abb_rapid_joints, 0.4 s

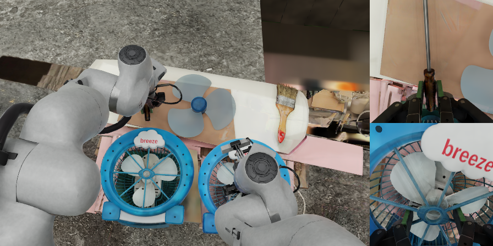R joints 6 -8 15 -162 -5 161 0, 376 -147 148, 14 -2 -99, 46 -88 8, 63. L joints 0 29 -9 -114 7 144 -25, 610 188 106, 3 0 -100, 24 -97 1, 19. Camera 78 -7 1261, 39 5 -92, 12 -99 0
T_ROB_R: MoveAbsJ [6.1,-8.4,15.0,-162.1,-5.0,160.6,0.1], vmax, fine, tool0;
T_ROB_R: g_MoveTo 62.7;
T_ROB_L: MoveAbsJ [0.0,28.6,-8.8,-114.3,7.2,144.3,-25.1], vmax, fine, tool0;
T_ROB_L: g_MoveTo 19.0;

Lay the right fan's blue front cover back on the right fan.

T_ROB_R: MoveAbsJ [5.9,-8.3,15.0,-162.1,-5.0,160.7,0.2], vmax, fine, tool0;
T_ROB_R: g_MoveTo 23.1;
T_ROB_L: MoveAbsJ [-1.4,29.9,-7.5,-113.1,8.5,144.7,-26.0], vmax, fine, tool0;
T_ROB_L: g_MoveTo 0.3;
